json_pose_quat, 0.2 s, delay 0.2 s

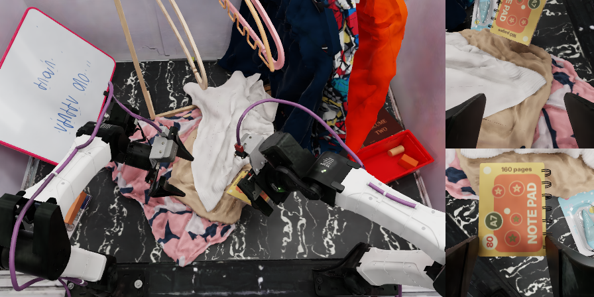R 180 -82 155, 34 46 -82, 80 -60 -1, 75. L 222 103 169, -14 -92 -38, -98 17 -6, 90. Camera -173 8 957, 51 0 -86, -2 -100 -1
{"right": {"position": [0.180, -0.082, 0.155], "rotation": [0.138, -0.854, -0.424, -0.267], "gripper": 0.075}, "left": {"position": [0.222, 0.103, 0.169], "rotation": [0.410, 0.520, -0.647, 0.378], "gripper": 0.090}}

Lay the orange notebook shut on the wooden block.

{"right": {"position": [0.192, -0.019, 0.167], "rotation": [0.217, -0.770, -0.523, -0.295], "gripper": 0.062}, "left": {"gripper": 0.091}}
